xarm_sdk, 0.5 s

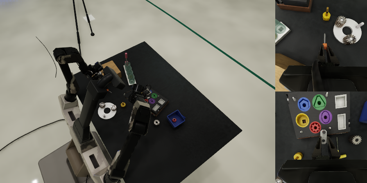R 373 -63 79, 50 6 -87, 11 -99 0, 19. L 211 207 71, 26 -72 -65, -94 -35 1, 11. Camera 47 -473 1038, 30 46 -84, 83 -56 -1
right.set_servo_cartesian([373.3, -62.9, 78.6, -179.9, -30.1, 6.4])
right.set_gripper_position(164)
left.set_servo_cartesian([211.4, 207.4, 71.2, 179.3, -49.8, -69.2])
left.set_gripper_position(95)

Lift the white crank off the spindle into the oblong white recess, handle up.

right.set_servo_cartesian([420.6, -111.9, 78.0, -179.4, -30.6, 12.3])
right.set_gripper_position(0)
left.set_servo_cartesian([211.3, 207.6, 71.1, 179.3, -49.8, -69.2])
left.set_gripper_position(0)
